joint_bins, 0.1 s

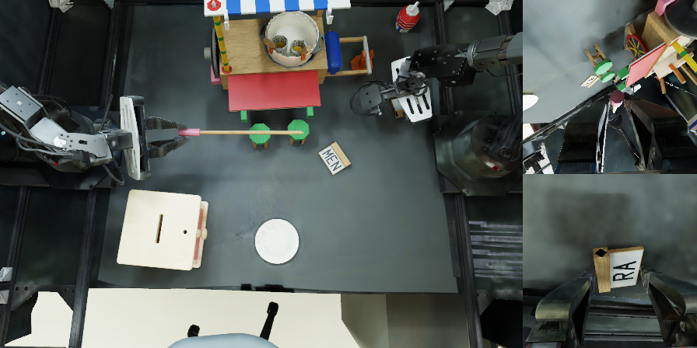R joints -30 -1 54 -13 48 -33, 129 -322 15, 6 -24 -97, 97 24 0, 49. L joints -37 -33 64 64 52 116, -7 192 163, 36 -70 -61, 87 1 50, 14. Camera -239 26 818, 22 1 -97, 2 -100 -1

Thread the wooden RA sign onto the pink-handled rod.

130 118 124 130 144 124 166 128 128 128 128 128 128 0
